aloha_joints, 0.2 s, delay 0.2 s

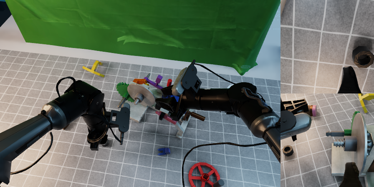R joints 11 114 -88 67 55 -92, 441 -20 163, 28 82 -50, 95 -32 0, 35. L joints -23 105 -78 0 65 60, 332 153 64, 1 0 -100, -99 -12 -1, 41. Camera 93 -7 661, 57 9 -82, 16 -99 0
[-0.405, 1.829, -1.364, -0.008, 1.130, 1.051, 0.41, 0.191, 1.981, -1.533, 1.177, 0.964, -1.607, 0.35]

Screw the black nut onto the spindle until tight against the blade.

[-0.412, 1.899, -1.244, -0.003, 0.956, 1.061, 0.42, 0.191, 1.981, -1.531, 1.177, 0.964, -1.607, 0.34]
